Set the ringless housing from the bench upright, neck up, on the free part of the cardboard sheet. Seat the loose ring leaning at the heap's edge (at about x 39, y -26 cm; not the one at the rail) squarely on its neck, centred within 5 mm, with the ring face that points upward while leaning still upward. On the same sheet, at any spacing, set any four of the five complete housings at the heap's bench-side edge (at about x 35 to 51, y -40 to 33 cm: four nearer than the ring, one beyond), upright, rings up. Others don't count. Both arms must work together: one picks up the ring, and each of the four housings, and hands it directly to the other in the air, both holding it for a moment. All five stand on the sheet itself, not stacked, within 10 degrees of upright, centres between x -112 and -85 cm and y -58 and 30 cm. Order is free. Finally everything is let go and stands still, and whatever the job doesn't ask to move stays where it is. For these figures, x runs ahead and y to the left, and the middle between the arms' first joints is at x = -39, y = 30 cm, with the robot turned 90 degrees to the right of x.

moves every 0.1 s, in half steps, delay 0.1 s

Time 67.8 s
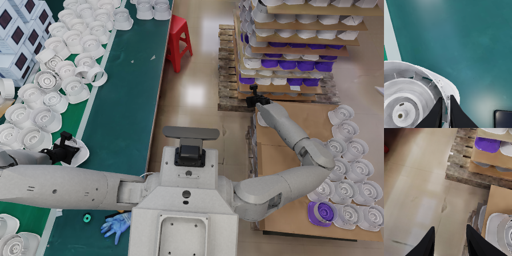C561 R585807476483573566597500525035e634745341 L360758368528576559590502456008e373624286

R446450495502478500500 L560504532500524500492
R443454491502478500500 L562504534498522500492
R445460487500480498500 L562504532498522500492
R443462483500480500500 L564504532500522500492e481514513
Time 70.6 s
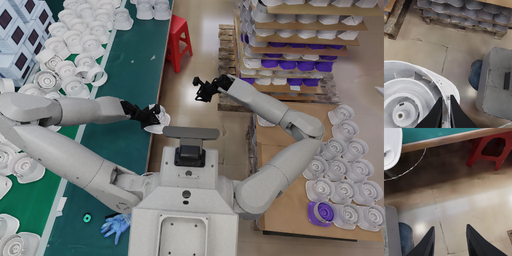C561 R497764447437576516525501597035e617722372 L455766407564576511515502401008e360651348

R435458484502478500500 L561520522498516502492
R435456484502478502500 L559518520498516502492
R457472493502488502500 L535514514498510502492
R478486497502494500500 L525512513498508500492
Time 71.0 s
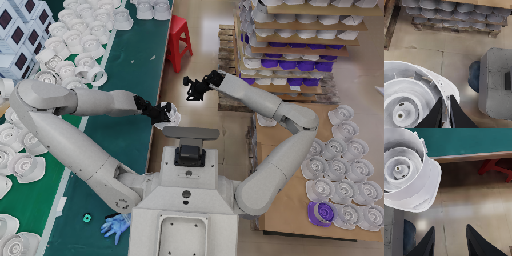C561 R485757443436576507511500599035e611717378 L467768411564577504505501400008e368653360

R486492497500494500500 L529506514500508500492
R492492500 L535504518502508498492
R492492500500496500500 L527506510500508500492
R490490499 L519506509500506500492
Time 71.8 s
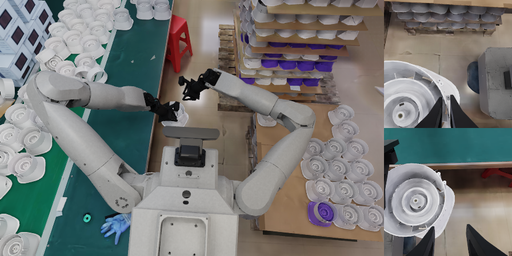C561 R482756442436577505508501600035e608715380 L475770414564577498496500400008e376654369

R500496502e500486502 L515500509
R500494504 L509500509502502500492e523490511
R500494504 L504500504e516488505
R500494504
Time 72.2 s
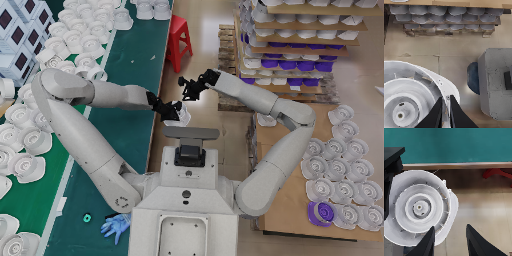C561 R482757441436577504507501600035e608714380 L477771414564577496494500400008e379653371

R500494504 L500494506
R500494504 L500494506
R500494502 L500494506
R500496502 L500494506
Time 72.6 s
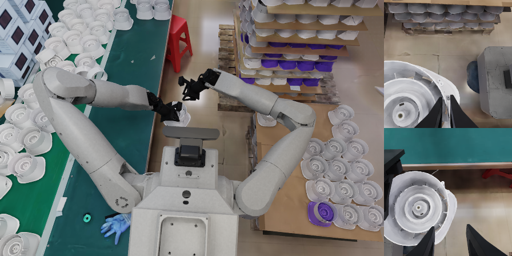C561 R482756442436577504507501600035e608714380 L477771414564577496494500400008e380652371

L500494506
L500494506
L500494504
L500496504
hold
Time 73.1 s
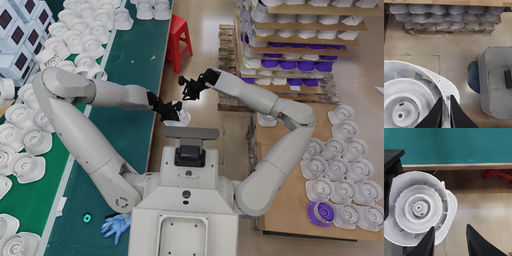C561 R482756442436576504507501600035e608714381 L477771414564577497494500400008e380652371

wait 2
R474516500
R452532497
R451528493
R457536485
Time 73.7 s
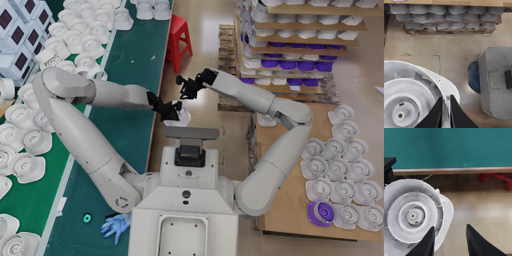C561 R475758443435576506508499600035e605715383 L477771415564577497494501400008e380652371

R468534494
R476530499
R484530499
R488528497
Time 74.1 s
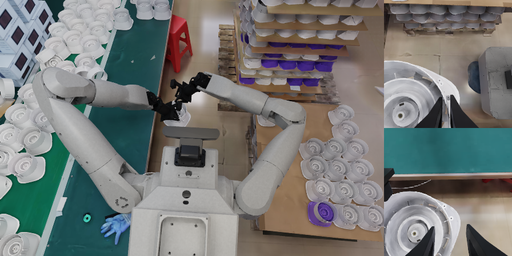C561 R471763442435576505508500600035e600718385 L477771415564577497494501400008e380652371

R490526497
R494520496
R496516498
R496516500
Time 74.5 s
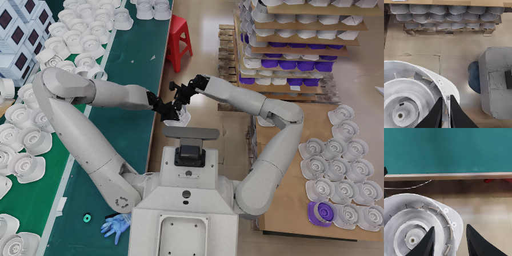C561 R469766442435576504507501600035e599720386 L477771415564577497494501400008e380652371

R496520500
R496522498
R496520498
R498512498
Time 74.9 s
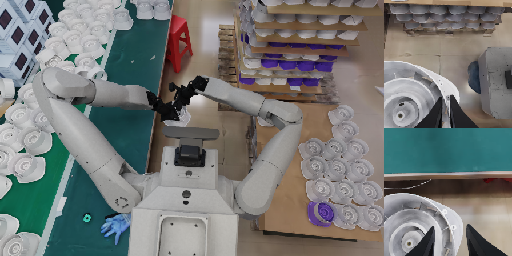C561 R469769442435576504507501600035e599721386 L477771415564577497494501400008e380652371

R498506498
R500504498500500498465
R500504498500500500465
R498504498500498500479e498512498
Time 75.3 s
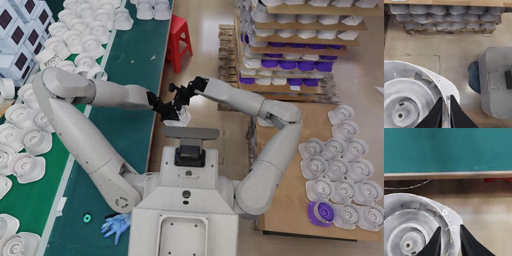C561 R469770442435576505507500600009e599722386 L477771415564577496494500400008e380652371

R500504498500500498492
R500508498500500498492
R500506498500500500492
R500504498
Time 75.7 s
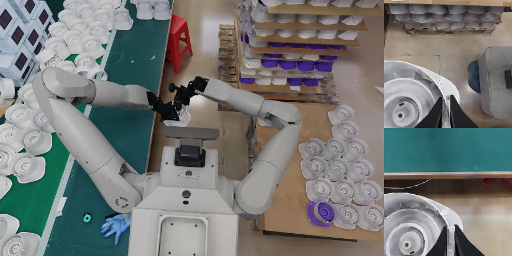C561 R468770442435576505507500600008e598723386 L477771415564577497494500400008e379652371

R500506496
R500506498
R500506498
R500506498
R500506498
R500506498
R500506498
R500506498
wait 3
L500498500500500498528
L500500500500500498528
L498502498498502500522
R500494498 L492508494498502504505
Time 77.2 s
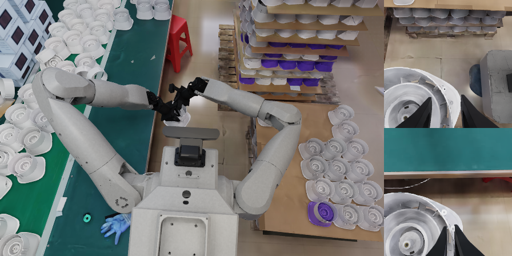C561 R469772442436576505508500600008e598724386 L478769416566575498495502400034e379652371

R500492502 L492508494
R500492502 L493508490
R500494502 L493508490496504504500
R500494502 L491508491
R500494502 L491508491
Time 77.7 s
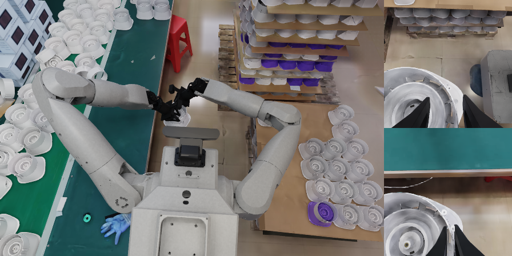C561 R469772441435576504507500600008e599724385 L478769416566575498495501400035e379652370

R508510502500504500492 L484480495498494504500
R514526501500510500492 L474452496498486504500
R512524499500508500492 L476454497500490504500
R540526496496510498492 L462466496500492502500
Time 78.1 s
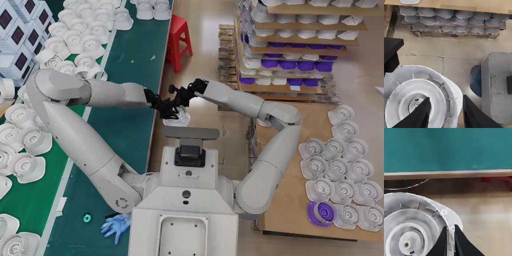C561 R469773442435576508511499599008e601725384 L476761418566575504503503400035e375649365

R566518496498514498492 L440478494496488502500
R580514499500518500492 L427476492496484502500
R586512503500518500492 L432466494500486502500
R582516499498516500492 L433468490500488502500
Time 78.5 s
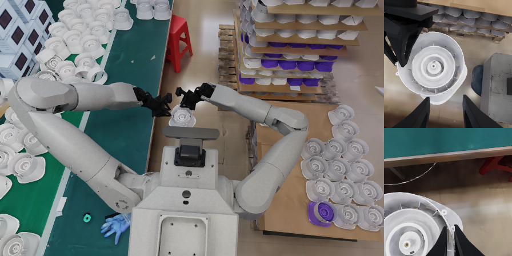C561 R482776441437576514521499598008e609728377 L463756418565575510513502401035e367648353

R578516495498516500492 L431476486498488502500e447506427
R576518495498516500492 L429484482498486502500e445514423
R580520497498516500492 L428488476498484502500
R578518499498518500492 L430492472498484502500
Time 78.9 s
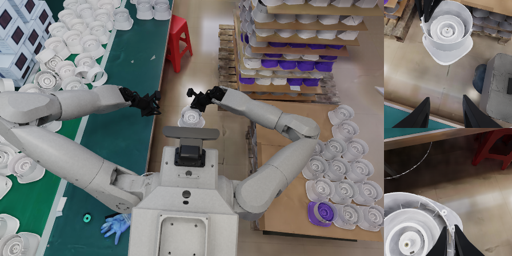C561 R496778440439577519530500595008e619729368 L449753416563576517525501403035e358648339

R578518501500518500492 L434492472500486502500
R578520499500518500492 L434494470500486502500
R576520497498518500492 L434498468500486502500
R578520497498518500492 L434498468500486502500e477504423
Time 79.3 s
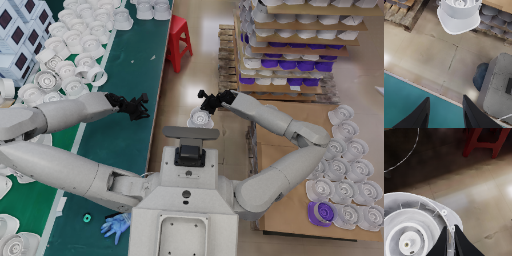C561 R511782441442577527542500591008e628729359 L435753411560576525537501407035e352649325

R578520499500516500492 L434498468500486502500e483500425
R576520499500516502492 L436498468500486502500
R576518501500518502492 L434500466498486502500
R576520499500518500492 L434500468498488502500
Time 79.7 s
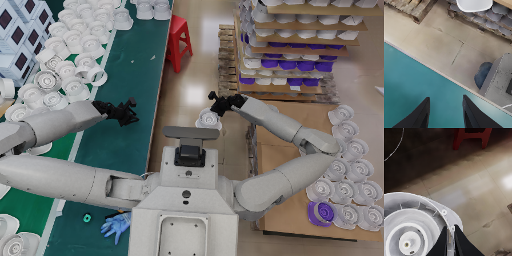C561 R526785441445577533552500586008e634729349 L422753406557576532548501412035e350648311

R574520497500516500492 L434500470500488504500
R574518499500516502492 L436502466498488504500
R576518499500516502492 L436502464498486502500
R576520499500516500492 L434502468498486502500e513484447
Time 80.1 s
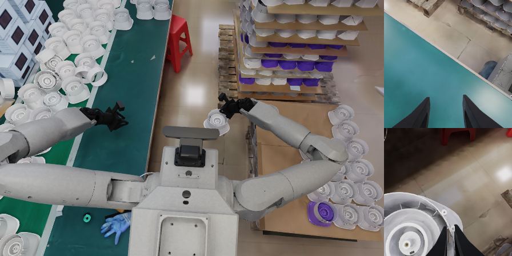C561 R540788441449577539560500580008e639729340 L408753401553575539557502418035e353644301

R578520499498518500492 L434502466498486502500
R578520499498518500492 L434502466498488502500
R578520499500518500492 L432504464498486502500
R580520501502518500492 L434504464498486502500
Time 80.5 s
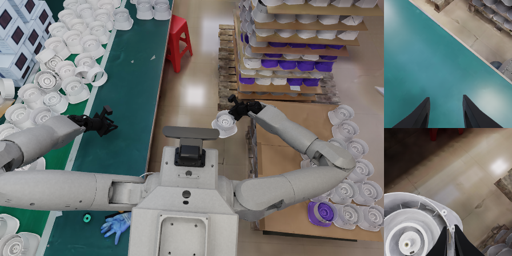C561 R553791441454577544569500572008e643728331 L395754395549575544566501425035e356641292

R580522499500518500492 L434504464496486502500
R578524499498516500492 L434502466496486502500
R578522499500516500492 L432504466498486502500
R580520499500518500492 L432506462498486502500
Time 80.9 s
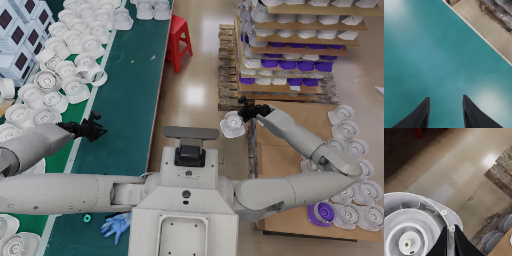C561 R568795441459577549576500565008e646726324 L382755390543575550574501433035e359638285

R580522497500518500492 L434506462496486502500
R580522499500518500492e508504463 L434504462496486500500
R580522499500518500492e508506465 L434504462498486500500
R580528495498518500492 L434506462498486502500
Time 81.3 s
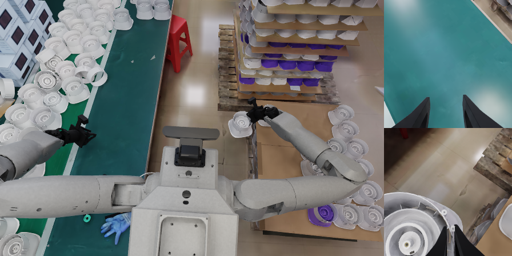C561 R582796442464576554583500556008e648726318 L369756384537575554582501442035e362636280

R583536489496518500492 L436506462496486502500
R584528493498518500492 L434506462496484500500
R578520499500516500492 L435506460496484500500e506504474
R578518499500516500492 L435508458496484500500
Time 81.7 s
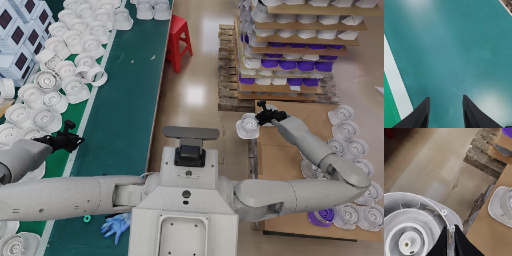C561 R597803440470577556589501546008e649726313 L355757377530575558588502453035e363636276

R580518499502518500492 L437506460498484500500
R580520497500518500492 L435506460498484500500
R580522495500518498492 L437506460496484500500
R580522497500518498492 L437506460496484500500
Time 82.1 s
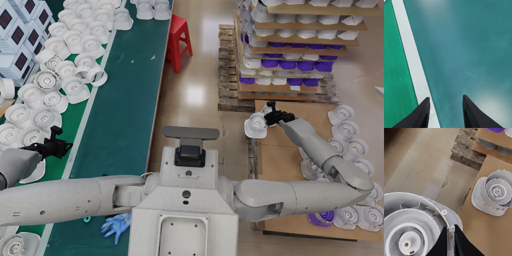C561 R611805441477577560594501535008e649725310 L342758371522575562593502464035e364637272

R578520497500516500492 L439508458496486500500
R578524497500516500492 L439508456498486498500
R580526497500518500492 L439508458498484498500
R576526495500518500492 L439510458496484498500
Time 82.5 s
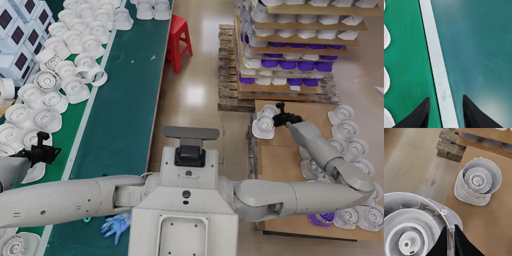C561 R625809441484577562597501525008e650724308 L329759364514575565597502476035e364637270

R574532495500518500492 L441510457496484500500
R572538496500518500492 L441510456496484500500
R570540496500518498492 L445512455496486498500
R564548494500516498492 L443512457498486498500
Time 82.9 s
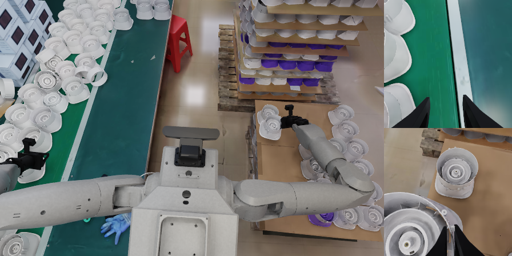C561 R641815440492577564599500512008e649725308 L316759357506575566599503488035e364639268

R556554497500514500492 L441514457498484498500
R548556499498512502492e493532510 L445514457496484496500
R544562497498512500492e491536513 L447512459496486496500
R548572495500514500492e489540515 L447512459496486498500
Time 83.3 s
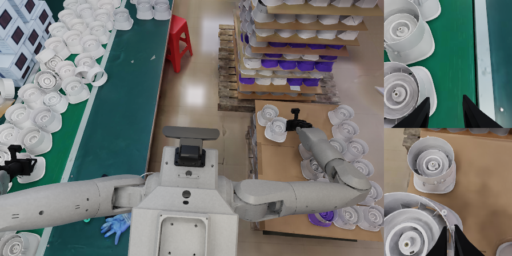C561 R650822441498576565600500503008e648729309 L303760350498575566600502501035e362641267

R549590487498516500492 L452514461496486498500
R529568482496510500492 L474512472496492496500
R513548487496506500492 L493508484
R514530503 L501508490
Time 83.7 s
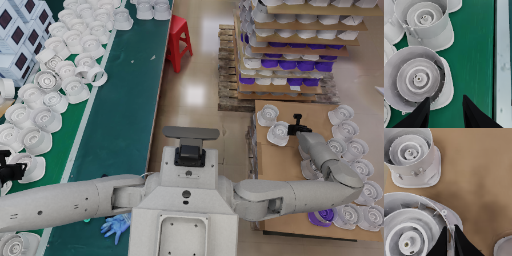C561 R657835438503578562600500496008e647734312 L295761346493575566600502508035e361643266

R521522509504506500492 L501508490
R516526501 L501508488
R512524497500504500492 L503508488
R512524497 L505508488498500498500
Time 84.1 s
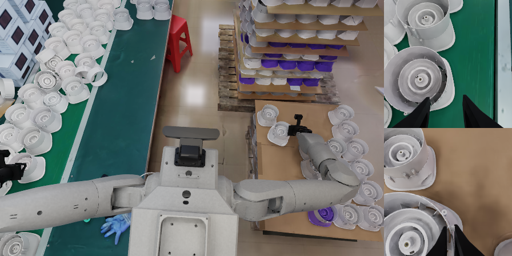C561 R660838440505577564600500493008e646737314 L295761346493575566600502508035e361643266

R510520497500504500492 L505508490
R508518498 L505508490
R508516498500504500492 L505506490
R510518497 L507508492
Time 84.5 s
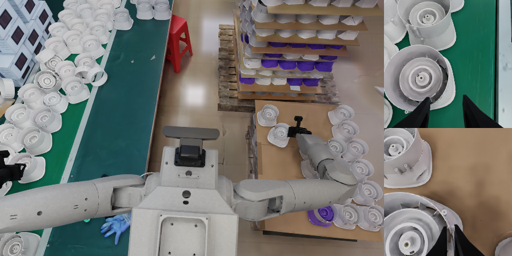C561 R662842439505577563600501491008e645738315 L294761345493575566600502509035e361643266

R506512500 L507508492e501494510
R504508498 L507508492e501494510
R502504498 L507510488494502496500
R504504498 L507508488494502496500
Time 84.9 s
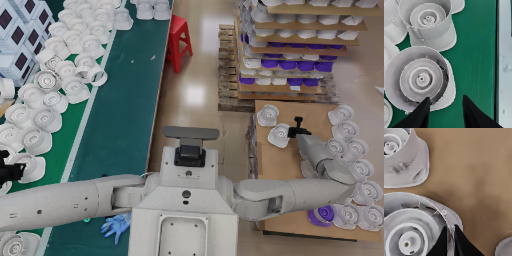C561 R662843439506577563599501490008e645739315 L294761345492574567600502509035e361643267

R504504498 L507508490
R502504498 L507508490
R502504498 L507508490
R502504498 L507508490
R502504500 L507508490
R502504498 L506506492
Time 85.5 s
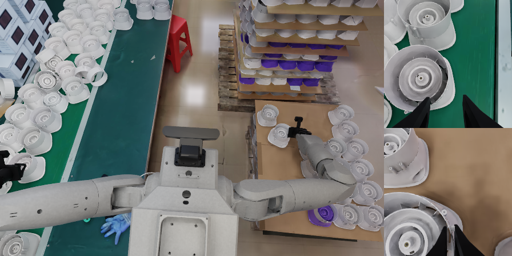C561 R662843439506577563599501490008e645739315 L295762345493575566600502508035e361642267

L504504496
L502502496
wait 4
R500520502 L497520522
R500540504 L495538544
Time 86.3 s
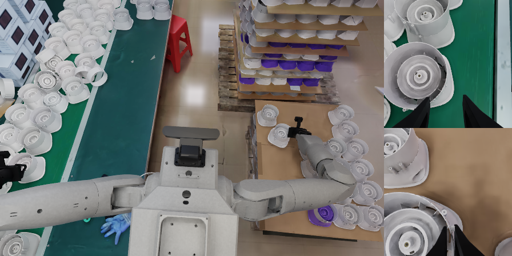C561 R663843439507577564599500489008e644740316 L295763345494576565600501508035e359644268

R496536502 L499538544
R490532499 L503544544
R494526500 L495548542
R502520502 L490540541
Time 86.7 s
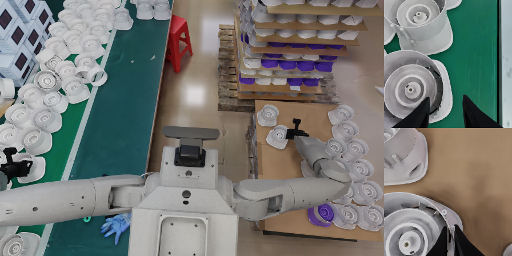C561 R662851439506577563599501490008e643743318 L293771353494576565600502508035e354649272

R502508502500500500528 L502540534
R498504500500500500528 L501538518
R496502498500500500522 L499536510
R498502498500500500505 L496534508
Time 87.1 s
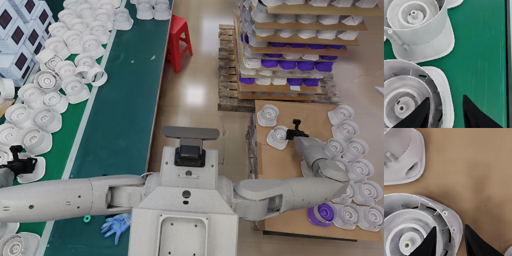C561 R663851440507577564599501489034e642744319 L294778358495576565600500508035e349654275

L496520506
L500510504
R498494498 L498500504502500502465
R498486500 L498498502500500500465
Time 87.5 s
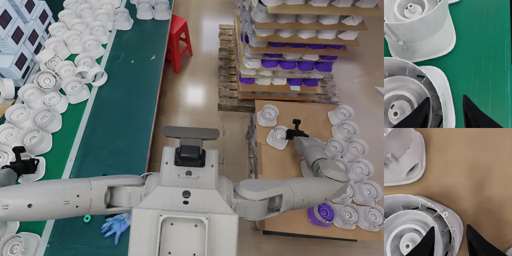C561 R662851440506576564599501489035e643743318 L293781359493576565600501509021e348656276

R500458500 L502500500500500500479
R506434496 L500500502502500500491
R514424497 L500498504502500500491
R518432499 L502492504502500500491e505490510
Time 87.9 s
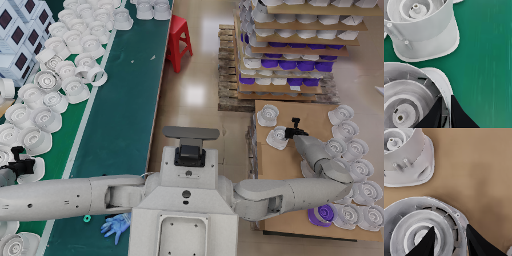C561 R660842440505576564600502490035e645740316 L293781358494576565600501508010e348656276

R510450497 L502484502e506484508
R500476496 L506464502
R500494496 L504444502
R502500496 L498436504
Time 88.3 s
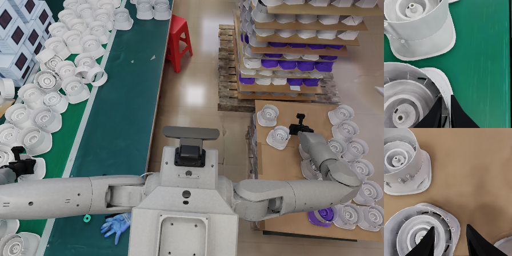C561 R663835440506576565599501489035e646736313 L295777358495577564600499508010e350653277

R500502496 L496448502
R500502496 L496460500
R500502496 L500468504
R500502496 L500470506
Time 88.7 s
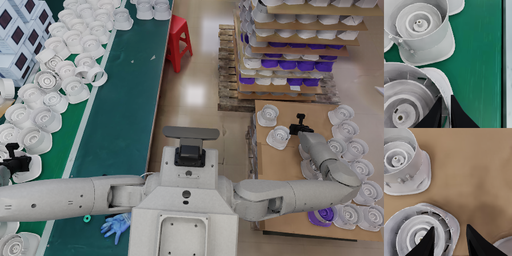C561 R663835440506576565599501489035e646736313 L294769358494576564600501509009e354648275

L502474506
L500478502
L498478502
L498478504
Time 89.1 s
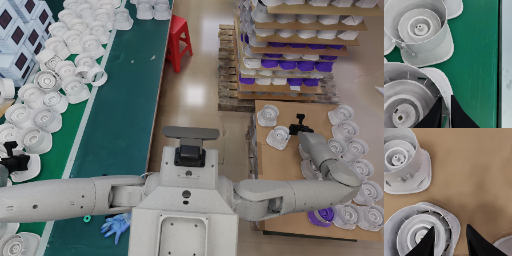C561 R662835440506576564599501490035e646736313 L295766358494576564600501508009e355646274

L498478506
L500484504
L498490504
L498494504
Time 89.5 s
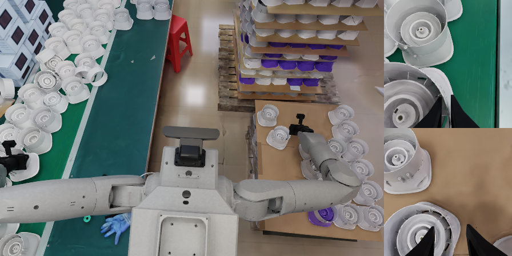C561 R662835440506576564599501490035e646736313 L295764358494576564600501508009e356645273

L498494504
L498494504
L498494504
L500494504
L500496504
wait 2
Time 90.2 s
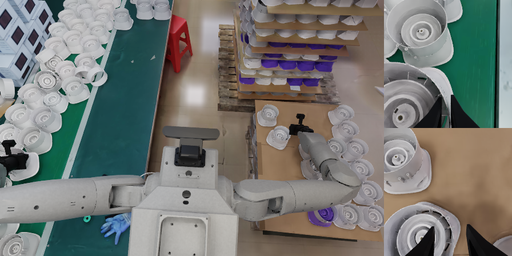C561 R662835440506576564599501490035e647735313 L295763358494576565600501508009e357644273

hold
R478480501500492500500 L529496512500508500491
R454460503500486500500 L555494523500516500491
R458460505500488500500 L551494521500514500491
R466456506502488500500 L549494517500512500491
R462452504502486498500 L559496516498516500491
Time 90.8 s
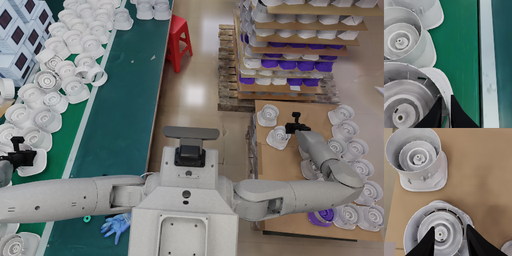C561 R653830440501577564600501498035e647733311 L306763362501576565600499499009e358642274

R452448503500484500500 L563492522500518502491
R446444505502484500500 L566492526500518502491
R446444507502484500500 L567496522500518500491
R448450503500484500500 L565496522500516500491
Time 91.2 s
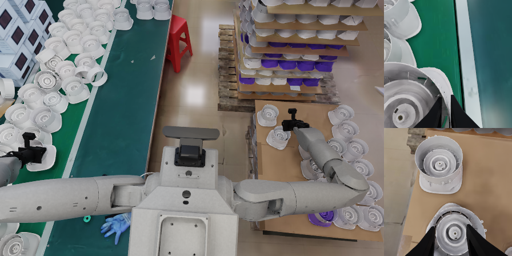C561 R642820441493577564600501510035e649729309 L319761368509576565599501486009e360640274

R448452503500482500500 L566494524500518500491
R444452503502482500500 L568494524498518502491
R444454503502484500500 L565494522500518500491
R442456504502484500500 L567496520500518500491
